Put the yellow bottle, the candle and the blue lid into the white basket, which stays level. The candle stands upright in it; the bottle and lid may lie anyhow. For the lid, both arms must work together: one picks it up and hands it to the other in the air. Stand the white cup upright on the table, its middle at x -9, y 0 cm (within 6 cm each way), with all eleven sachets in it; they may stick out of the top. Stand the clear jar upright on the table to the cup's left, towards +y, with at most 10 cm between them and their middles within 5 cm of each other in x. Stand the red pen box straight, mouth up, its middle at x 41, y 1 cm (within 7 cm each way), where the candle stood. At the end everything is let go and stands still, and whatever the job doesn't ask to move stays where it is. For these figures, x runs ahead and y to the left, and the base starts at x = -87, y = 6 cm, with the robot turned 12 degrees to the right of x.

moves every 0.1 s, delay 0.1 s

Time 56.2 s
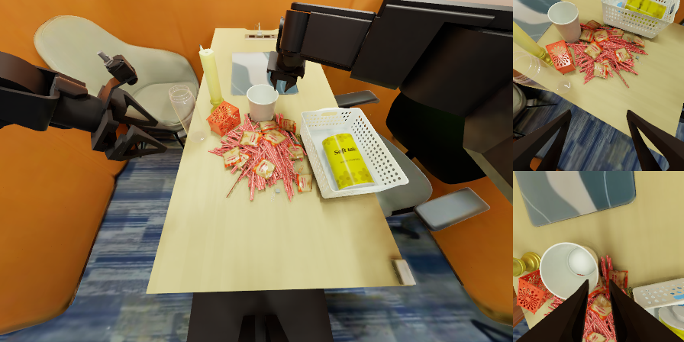C560 R517586377496596527599508486029e570523314 L447570310554579530549499413081e365521243

hold
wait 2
R500502501
R500505501
R499512502
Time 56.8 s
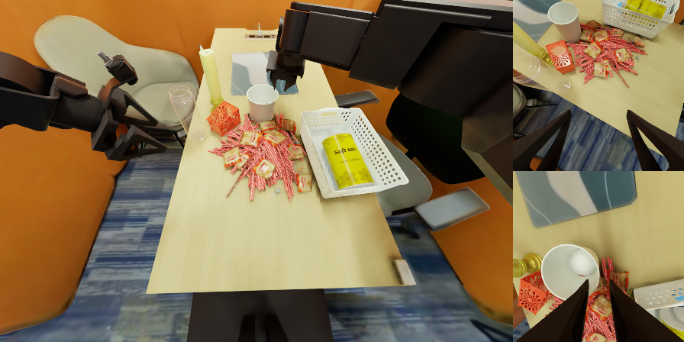C560 R517586378496596527599508486029e569524314 L447570310554579530549499413081e365521243

R498516502
R497517503
R499515503
R500511504
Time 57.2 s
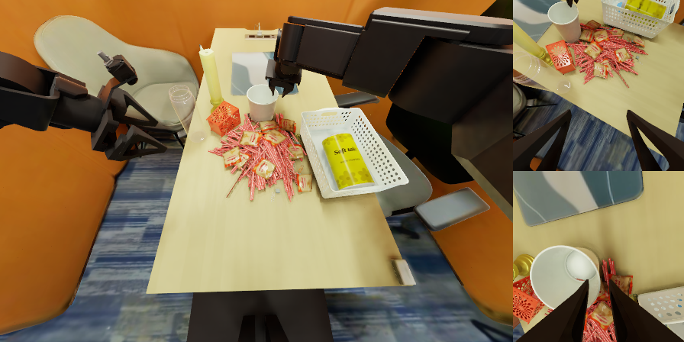C560 R516592378496596527599508486029e568527314 L447570310554579530549499413081e365521243

R500507503
R500505502
R499505502
R499506503
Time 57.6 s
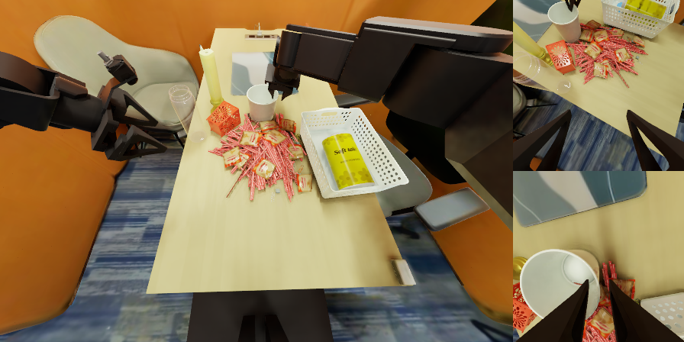C560 R516595379496596527599508486029e566529314 L447570310554579530549499413081e365521243

R499507502
R499505502
R500503502
R500501502501501500471
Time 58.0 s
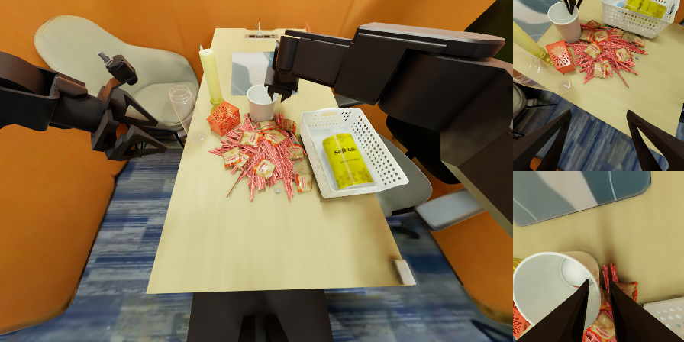C560 R516598380496596527599508486029e565530314 L447570310554579530549499413081e365521243

R500500501501501500471
R499500500500500500485
hold
hold
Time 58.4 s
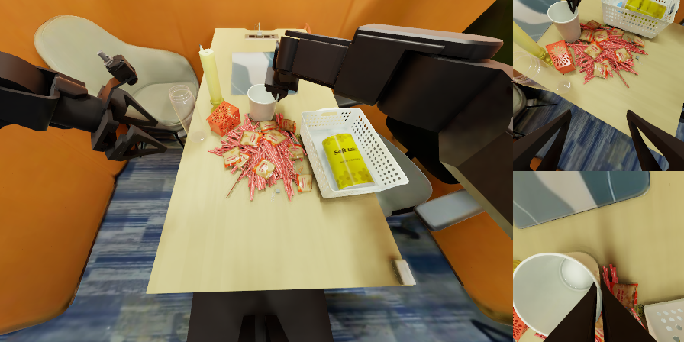C560 R516598380496596527598509485005e565530314 L447570310554579530549499413081e365521243

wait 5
R500496501
R500493503501500500496
R500489505502500500496
R500484507503500500496
R500479506
R500471506
R498464501502498500496
R496462494501494500496
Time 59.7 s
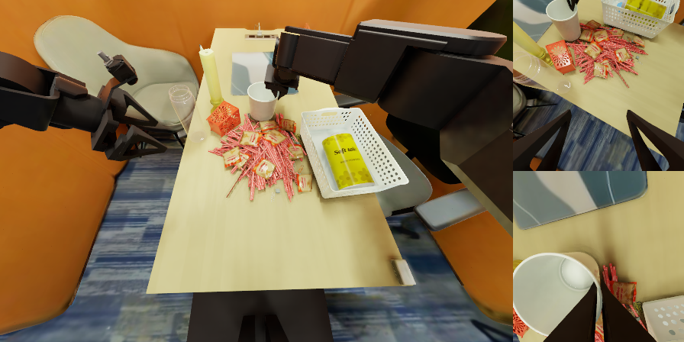C560 R515593380496596527599509485005e566528314 L447570310554579530549499413081e365521243

R493465483501489500496
R498468476501488500496
R497478469501486500496
R492485466502484500496
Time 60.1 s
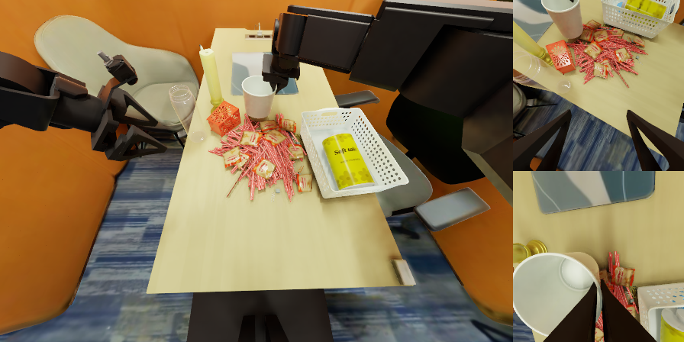C560 R512584371491596525600509500005e571523314 L447570310554579530549499413081e365521243

R492490468501485500496
R492491468501485500496e518500495
R494491467502485499496e518500495
R494494468501487501496
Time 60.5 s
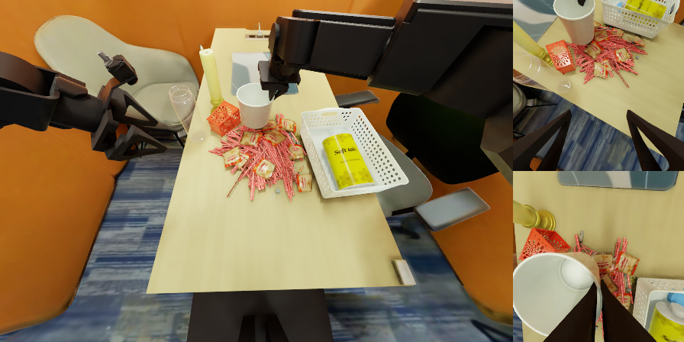C560 R509583360488596524598508518005e577522312 L447570310554579530549499413081e365521243

R493498465500486500496
R493500463500485500496
R495500465499486500496
R496500465500486499496
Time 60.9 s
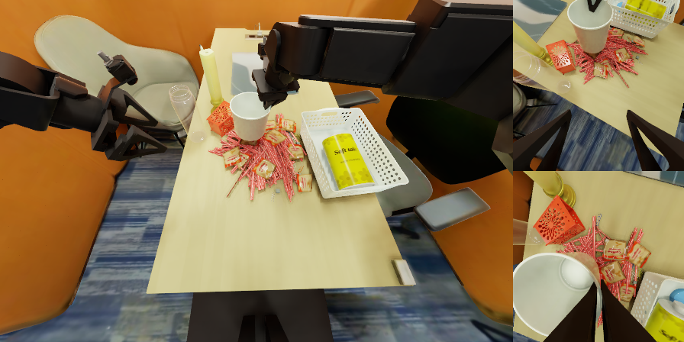C560 R503581346481596521591510539005e581522311 L447570310554579530549499413081e365521243

R496501464500486499496
R495500466500486499496
R495499466500486500496
R496498464500485499496e507503498
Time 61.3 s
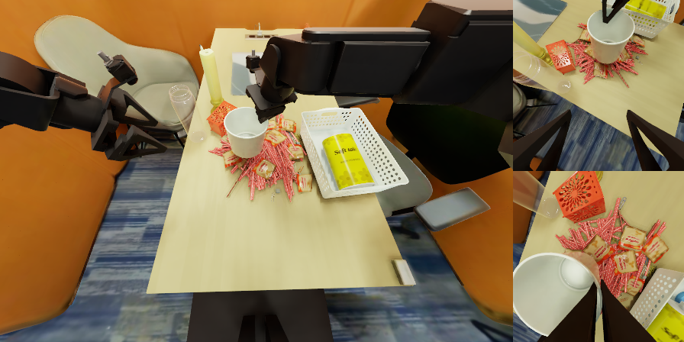C560 R500582333477596517582510556005e583522311 L447570310554579530549499413081e365521243

R497498467500487499496e506504498
R494501464499487500496
R493500463500485501496
R494498465500486500496
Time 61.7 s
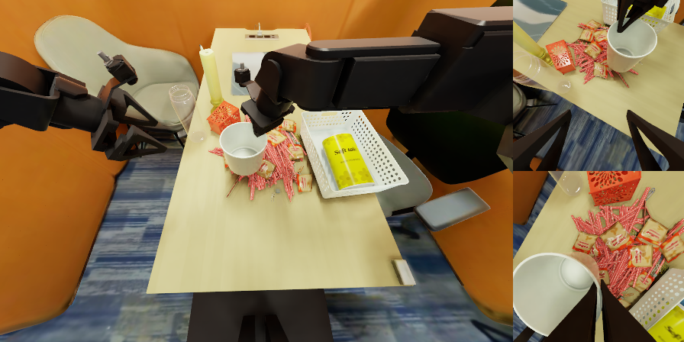C560 R497581320475596513570509571005e583523311 L447570310554579530549499413081e365521243

R495502464499486499496
R493503463500485499496
R493503465500486500496
R491506463500486500496
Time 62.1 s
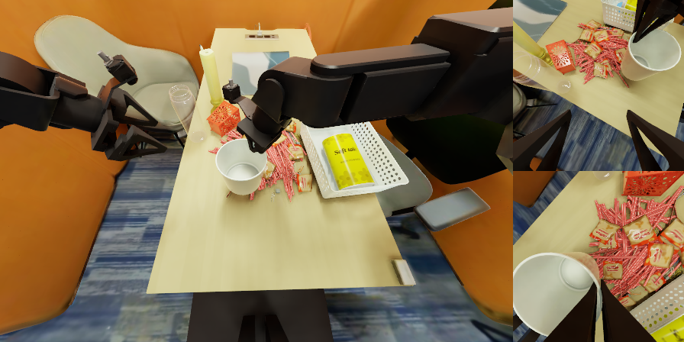C560 R495582310474596509559509580005e582523311 L447570310554579530549499413081e365521243

R492510463500487499496
R492513462499487499496
R495508475499491500496e492511502
R499507481499494499496e496511501
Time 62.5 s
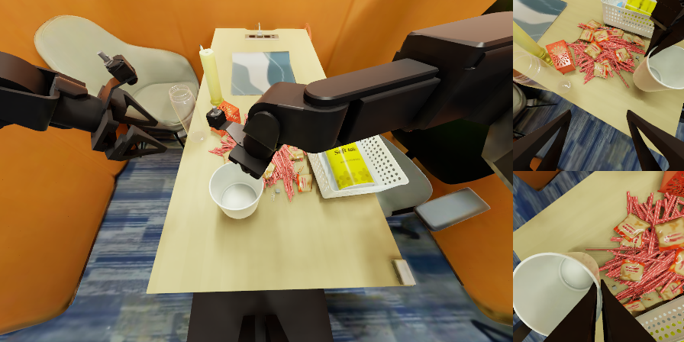C560 R491586297472596505544508590005e576526312 L447570310554579530549499413081e365521243

R499508482499494500496
R497507480500493500496
R498507482499494499496
R499505486499496499496
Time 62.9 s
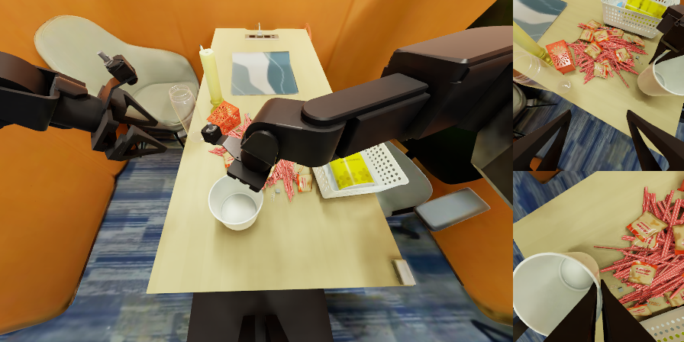C560 R490588292472596503539508592005e575529313 L447570310554579530549499413081e365521243

R499504489500497500496
R500505490500497500496
R500505489499497500496
R500505489499497500496
